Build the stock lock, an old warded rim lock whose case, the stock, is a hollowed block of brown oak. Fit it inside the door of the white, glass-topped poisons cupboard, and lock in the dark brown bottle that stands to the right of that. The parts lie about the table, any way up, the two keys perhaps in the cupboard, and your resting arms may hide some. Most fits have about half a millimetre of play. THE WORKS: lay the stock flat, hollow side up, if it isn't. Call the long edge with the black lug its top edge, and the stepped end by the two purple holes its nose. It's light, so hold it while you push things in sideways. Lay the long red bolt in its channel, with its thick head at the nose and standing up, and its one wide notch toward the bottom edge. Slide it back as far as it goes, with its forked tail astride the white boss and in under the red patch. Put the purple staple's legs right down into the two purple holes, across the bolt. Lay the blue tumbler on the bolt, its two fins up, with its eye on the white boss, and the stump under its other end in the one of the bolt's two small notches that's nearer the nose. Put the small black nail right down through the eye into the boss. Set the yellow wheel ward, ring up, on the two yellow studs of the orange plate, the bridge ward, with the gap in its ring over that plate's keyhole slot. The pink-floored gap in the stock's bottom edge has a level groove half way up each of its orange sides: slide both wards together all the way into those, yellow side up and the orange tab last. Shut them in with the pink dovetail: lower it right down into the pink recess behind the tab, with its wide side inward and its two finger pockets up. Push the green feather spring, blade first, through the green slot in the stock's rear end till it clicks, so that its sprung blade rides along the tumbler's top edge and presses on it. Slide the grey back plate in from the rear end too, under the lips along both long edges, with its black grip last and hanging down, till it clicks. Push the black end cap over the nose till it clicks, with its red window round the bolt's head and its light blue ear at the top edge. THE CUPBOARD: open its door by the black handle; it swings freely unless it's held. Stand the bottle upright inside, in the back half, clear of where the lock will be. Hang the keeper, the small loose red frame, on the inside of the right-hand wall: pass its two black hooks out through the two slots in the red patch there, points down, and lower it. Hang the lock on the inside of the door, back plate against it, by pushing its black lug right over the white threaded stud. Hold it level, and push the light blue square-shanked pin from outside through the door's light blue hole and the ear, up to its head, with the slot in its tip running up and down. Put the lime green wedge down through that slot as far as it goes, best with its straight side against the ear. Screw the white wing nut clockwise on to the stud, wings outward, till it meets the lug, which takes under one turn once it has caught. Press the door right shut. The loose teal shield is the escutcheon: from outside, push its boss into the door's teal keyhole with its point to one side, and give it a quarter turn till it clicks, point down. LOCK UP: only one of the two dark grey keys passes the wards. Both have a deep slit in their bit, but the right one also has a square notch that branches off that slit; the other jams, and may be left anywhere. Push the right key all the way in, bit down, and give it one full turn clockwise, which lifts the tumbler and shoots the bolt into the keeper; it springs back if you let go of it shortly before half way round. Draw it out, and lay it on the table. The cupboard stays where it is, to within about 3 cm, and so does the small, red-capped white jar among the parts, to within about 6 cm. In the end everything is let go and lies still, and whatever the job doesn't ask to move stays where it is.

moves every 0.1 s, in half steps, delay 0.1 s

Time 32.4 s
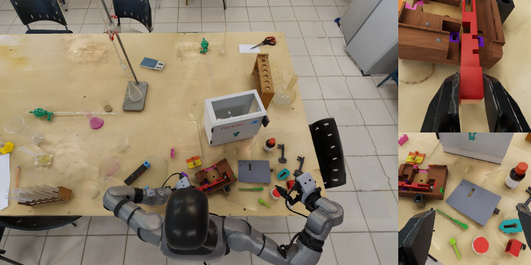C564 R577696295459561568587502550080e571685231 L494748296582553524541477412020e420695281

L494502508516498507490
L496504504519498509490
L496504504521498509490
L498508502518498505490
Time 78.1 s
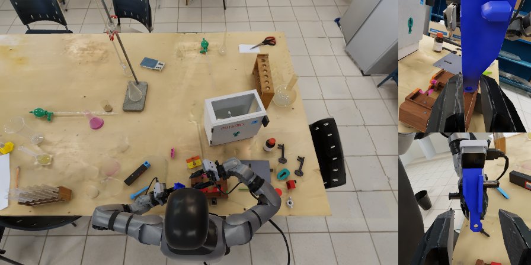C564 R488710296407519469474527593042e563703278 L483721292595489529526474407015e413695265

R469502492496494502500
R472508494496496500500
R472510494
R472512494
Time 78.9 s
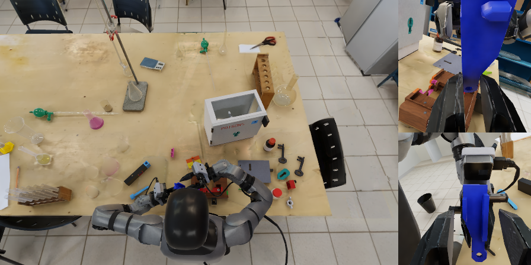C564 R478710292408516465470529591042e558707282 L483721292595489529526474407015e413695265

R494506498
R498504498
hold
hold
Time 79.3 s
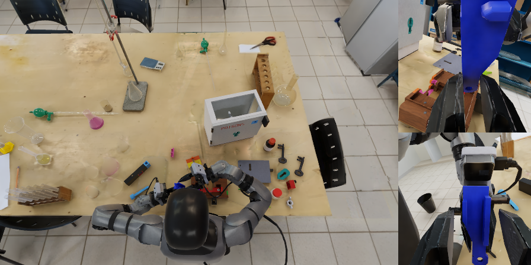C564 R477711292408517465471529591042e557707282 L483721292595489529526474407015e413695265

hold
R500502500500498498471
R500502500500498498471
R500500500500500500483
R500502500500500500488
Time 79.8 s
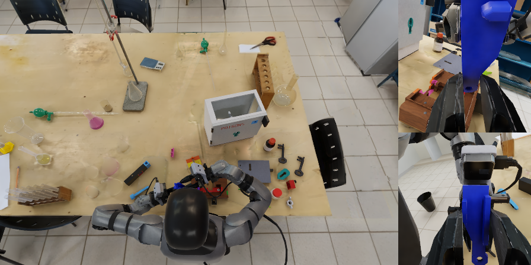C564 R477711292408517465470529591025e557707282 L483721292595489529526474407015e413695265

R500502500500500500488
R500500500500500500488
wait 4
L500500498500502500516
L502500498500502500516
L500500500500500500513
hold
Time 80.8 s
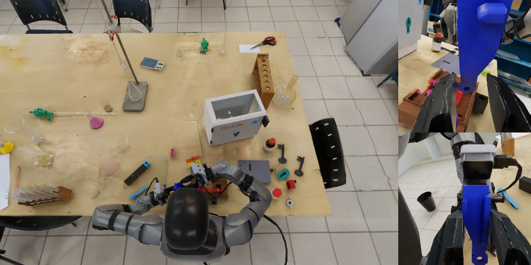C564 R477711292408518465470529591025e557707282 L483721292595488528525474407029e413695265

L494500500
L488502499
L474502494
L461506492
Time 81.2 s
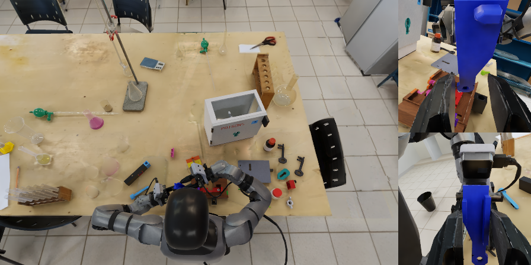C564 R477711292408518465470529591025e557707282 L482721291595488528524475406030e412695265

L453508489
L449508489
L459506492
L472504498
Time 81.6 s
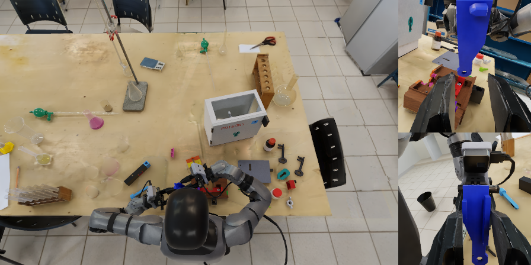C564 R477711292408518465470529591025e557707282 L475721289595488528524474406030e412693263

L484504499
L490504501
L494504500
L494504502
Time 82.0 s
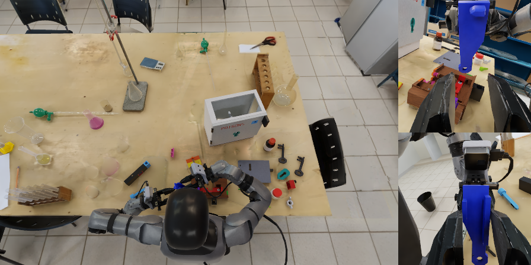C564 R477711292408518465470529591025e557707282 L473721288595487528524475406030e412693262

L494504502
L494504502
L496504500
hold
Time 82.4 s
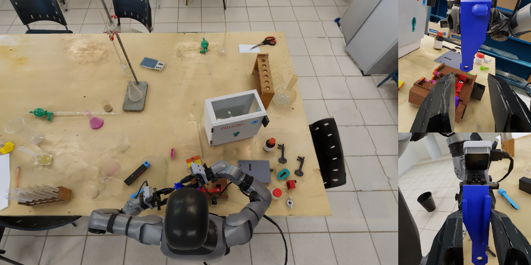C564 R477711292408517465470529591025e557707282 L472722289595488528525474407030e411692262

hold
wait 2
Re512474507
Re521446515
Re521426521
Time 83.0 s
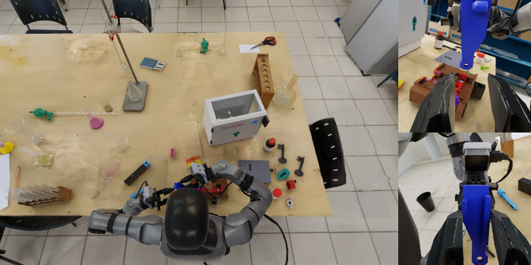C564 R477711292408518465470527591025e558705283 L472722289595488529525474407030e411692262

R498504498e513430519
R502504500
R505502510
R505500512
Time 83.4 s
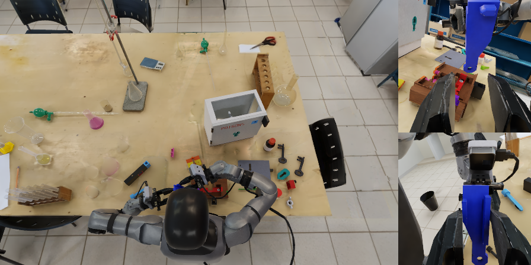C564 R477711290409517462468529590025e560696286 L472722289595488529525474407030e411692262

R505498512
R502498506
R500498504
hold
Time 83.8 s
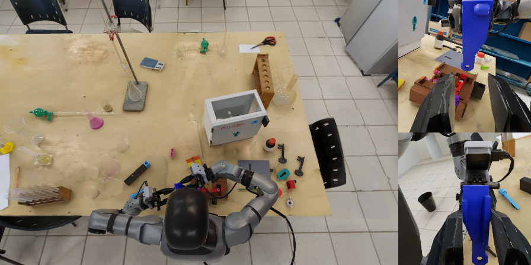C564 R477711292408517464470529591025e560695286 L472722289595488529525474407030e411692262

hold
hold
hold
R518520503511502475490
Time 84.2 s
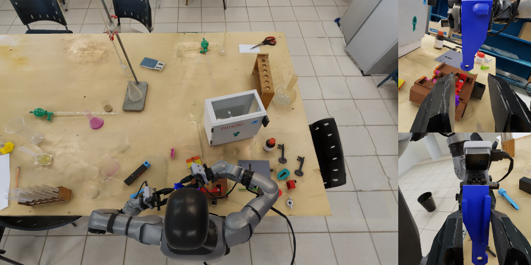C564 R477711292408517464470529591025e560693286 L472722289595488529525474407030e411692262

R536542506519504451490
R552560503524504432490
R554570497524504428490
R560574498524508428490
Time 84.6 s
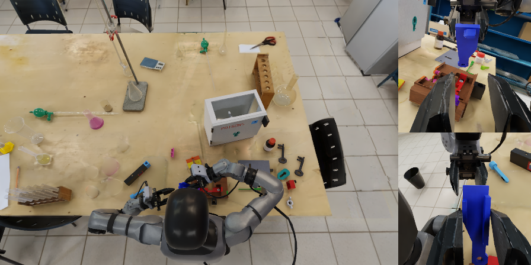C564 R483717294416546471480524595025e562686286 L472722289595488529525474407030e411692262

R564578498526508426490
R570578502528510426490
R574576502528508428490
R578580501526508430490
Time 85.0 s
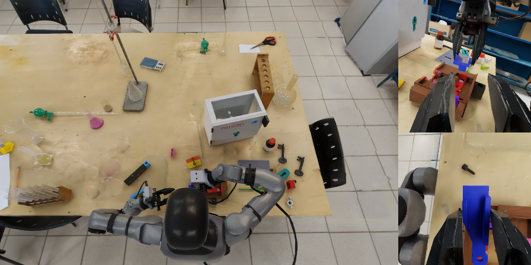C564 R493729294442580486493512599025e560679288 L472722289595488529525474407030e411692262

R580580501526506432490
R556568499515502455490
R532554500507502478490
R514534503502502494490
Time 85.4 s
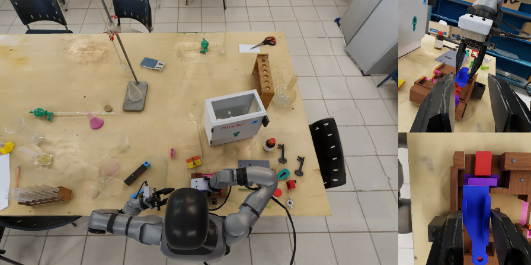C564 R503740294470595498498502600025e555679292 L472722289595488529525474407030e411692262

R506520504
R504510506
R504506502
R504506502
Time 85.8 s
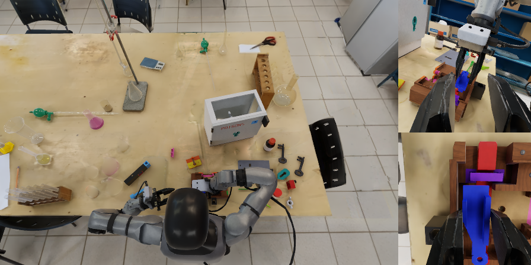C564 R504743294471596498498501600025e555681292 L472722289595488529525474407030e411692262

R504504502
R504504502
R502504502
R502504500
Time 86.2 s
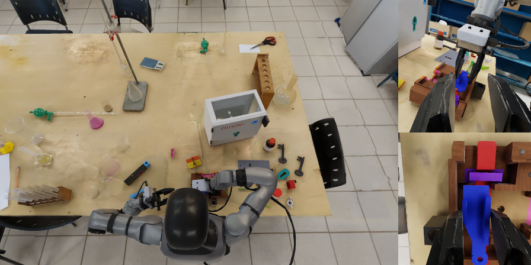C564 R504744294471596499498501600025e555681292 L472722289595488529525474407030e411692262

hold
hold
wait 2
R500504502
R500508502
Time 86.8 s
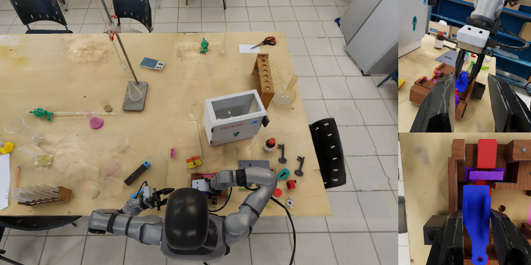C564 R505744294472596499498501600025e555681292 L472722289595488529525474407030e411692262

R500510502
R498510502502500500490
R498510502
R498508502
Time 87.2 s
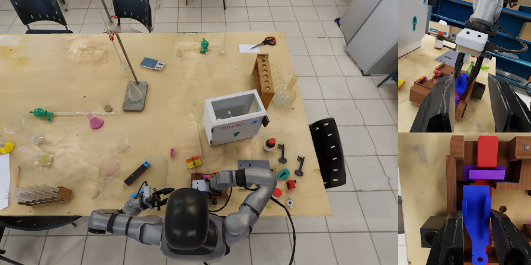C564 R505746294472596499498501600025e555683292 L472722289595488529525474407030e411692262

R498510504
R498510504
R498510502502500500490
R500508502
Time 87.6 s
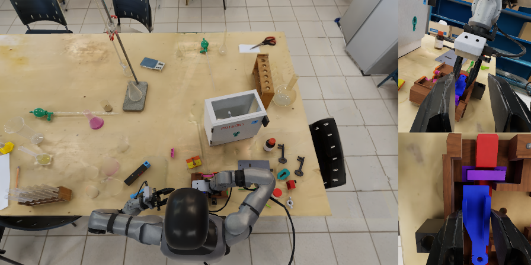C564 R505748295473596500498500600025e554684293 L472722289595488529525474407030e411692262

R500508502
R502506502
R502502500
R504500500
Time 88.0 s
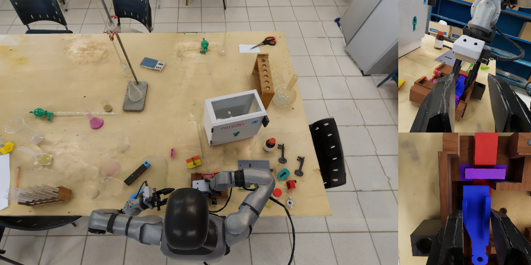C564 R505749295473596500499499600025e554685293 L472722289595488529525474407030e411692262

R506500498
R506500496
R506500496
R506502496
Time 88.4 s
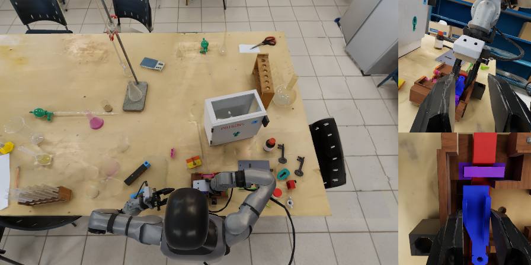C564 R505749295472596501499499600025e555685292 L472722289595488529525474407030e411692262

R506502498
R504504498
R500504500
R498506502
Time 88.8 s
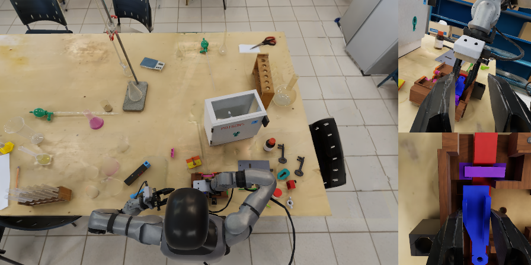C564 R505749295472596501498499600025e555685292 L472722289595488529525474407030e411692262

R498508502
R500508502
R500508502
R500504502
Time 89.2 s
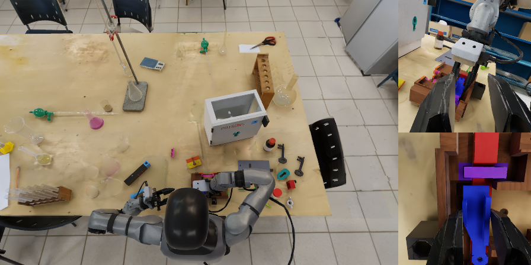C564 R505751295473596500499499600025e555686292 L472722289595488529525474407030e411692262

hold
hold
hold
R500500500500500500514
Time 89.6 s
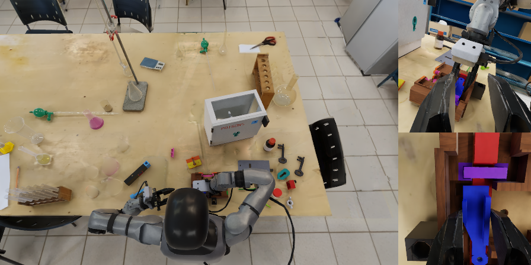C564 R505751295473596500498499600025e555686292 L472722289595488529525474407030e411692262

R500500500500500500506
hold
hold
hold
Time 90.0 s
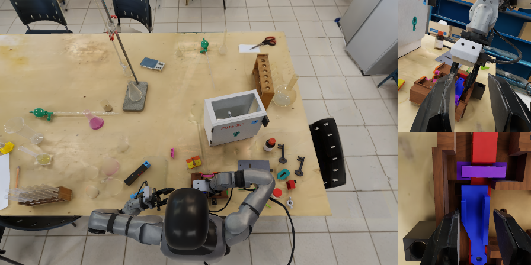C564 R505751296473596501499499600031e555686292 L472722289595488529525474407030e411692262

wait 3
R500494500 L494520494491488519500
R502488500 L487542489482476537500
R508466502 L487556477477470549500
R514446503 L488558473479470549500
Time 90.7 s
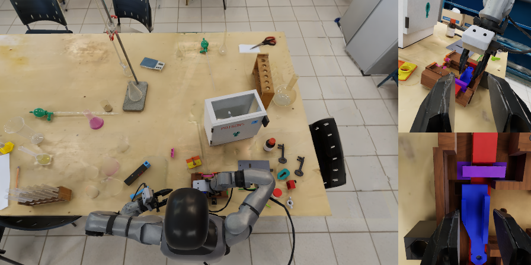C564 R506750296473596501498499600031e555684292 L469726288592504540539473412030e411688260

R545440511 L488556471481468549500
R571444516502500498500 L486558469481466549500
R598452524508498496500 L486558467483466549500
R608456528510496493500 L484558465483464549500
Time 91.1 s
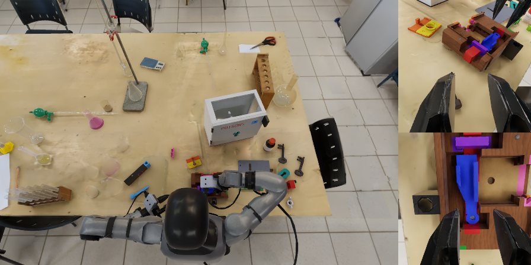C564 R516740298474597502501499600031e562676284 L466737285575536556565479427030e411683256

R620462525511494489500 L480554465485464551500
R618462523513488487500 L480552463485462551500
R626462522517488483500 L493540478490476535500
R629462520515488481500 L504528492495488518500
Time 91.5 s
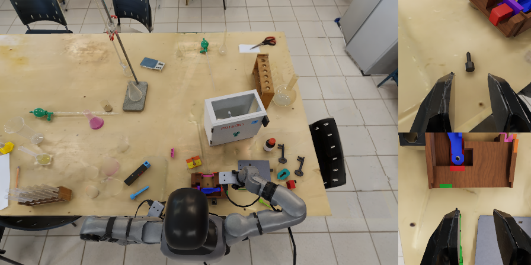C564 R536732302479597508499491600031e570669265 L462746280546560565583496445030e411684256

R631460518515488479500 L504516500498496508500
R629460516515486477500 L504508500
R633458514517488475500 L504502500
R633456512517488475500 L506500500
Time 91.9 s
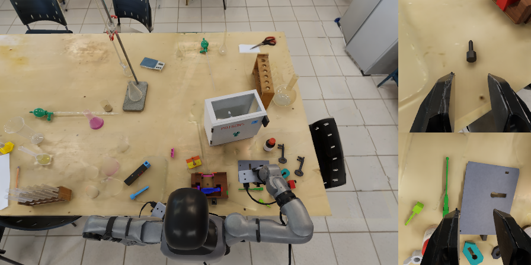C564 R558725305489598517491482598031e571667253 L462749279540564566585501448030e411688256

R625458509515490477500 L506498498
R613462505513492479500 L506498500
R572476502507496486500 L506498500
R538488498504502492500 L506498498
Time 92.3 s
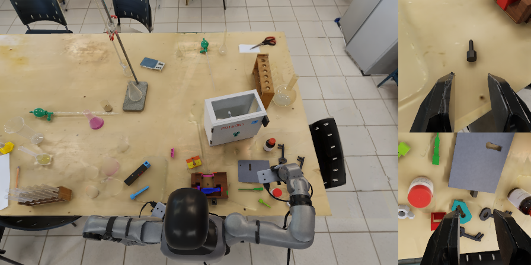C564 R577719307500597525481476595031e571666250 L462749279540564566585501448030e411689257

R514496497 L504498498
R510498497
R508498500
R508498498
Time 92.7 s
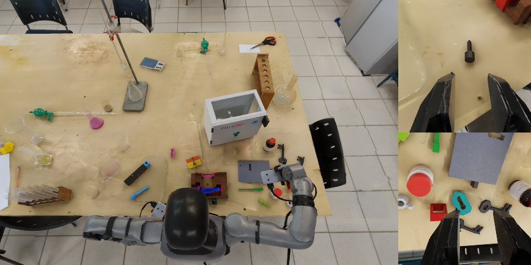C564 R579718307502597525480476595031e571666250 L463749279540564566586500448030e411689257

R508496500
R506496502
R504498502
hold
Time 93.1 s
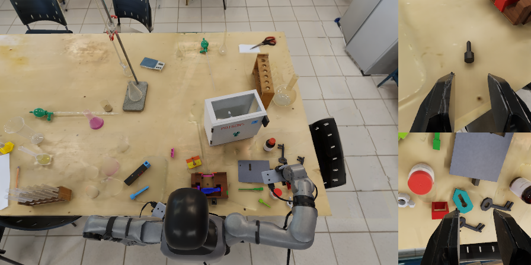C564 R580718307503597526481475595031e571666250 L463749279540564566585500448030e411689257

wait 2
L505508510
L509514519502498500500
L511522523
L508526526
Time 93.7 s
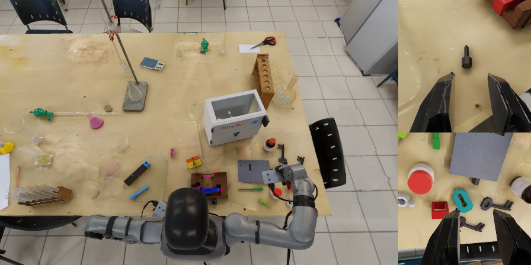C564 R580718307503597526481475595031e571666250 L465750281541563566585499448030e411691258

L505524524
L503522522
L503516516
L501512512
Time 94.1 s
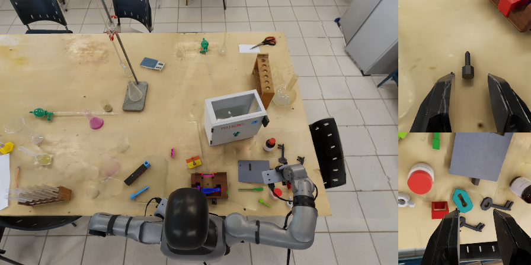C564 R580718307503597526481475595031e571666250 L467754284541563566585500448030e411696260

L498508508
L496504506
L498502504
L498502504
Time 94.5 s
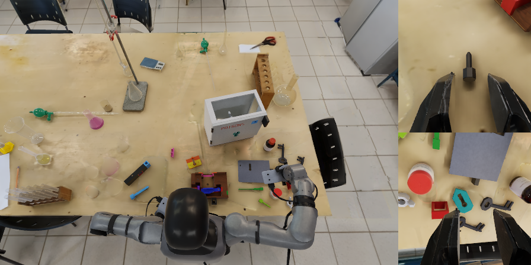C564 R580718307503597526481475595031e571666250 L467755285540563566586500448030e412697260

L498502504
L498500504
hold
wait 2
L498500500500500500470
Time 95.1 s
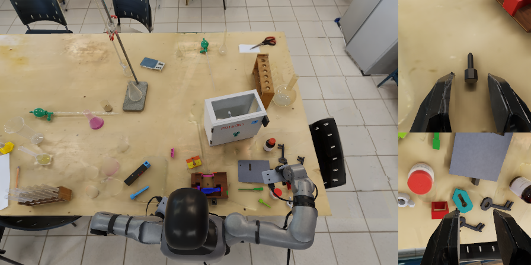C564 R580718307503597526481475595031e571666250 L467755285540563567586500449030e412697260

L498500500500500500470
L500500500500500500484
L500500500500500500490
L500500500500500500490
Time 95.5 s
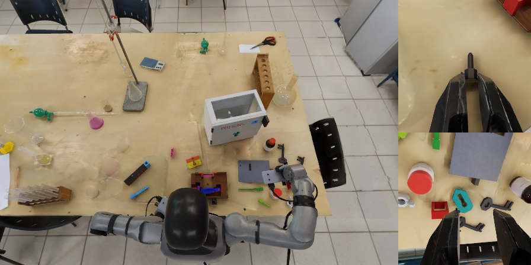C564 R580718307503597526481475595031e571666250 L466755285540563566586500449011e412697260

L500500500500500500490
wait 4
L500494500
L500488500
L504470500502502500490
L506454502504506502490
L519456511520528505490
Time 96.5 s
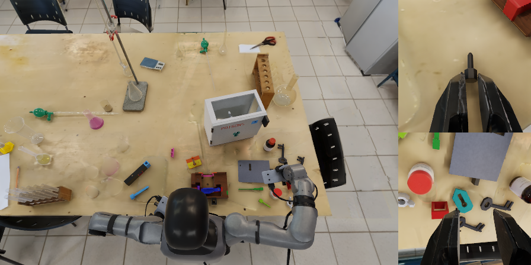C564 R580718307503597526481475595031e571666250 L466752286539563567586501449011e411695260

L531464518535548508490
L537474524545560511490
L534478526547560515490
L534480524549560517490
